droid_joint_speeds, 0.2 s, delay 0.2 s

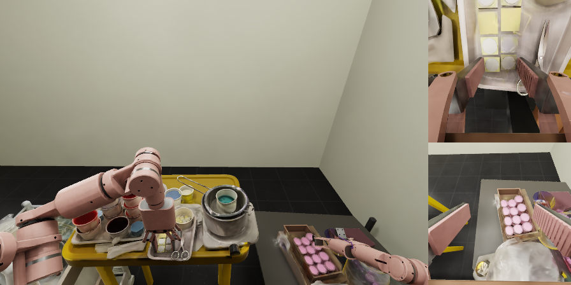R joints -103 85 115 -98 32 45 -15, 564 -439 -129, 72 3 -69, 1 -100 -4, 81. L joints -137 -97 142 -88 -39 110 -82, 434 151 17, 0 1 -100, 6 -100 -1, 46. Torso joints 81. Base. Camera 53 -1 610, 87 0 -50, 0 -100 0

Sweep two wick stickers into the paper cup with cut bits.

[0.00, 0.00, 0.00, 0.00, 0.00, 0.00, 0.00, 0.00, 0.00, 0.00, 0.00, 0.00, 0.00, 0.00, 0.00, 0.52, 0.000, 0.000, 0.000, 0.00]
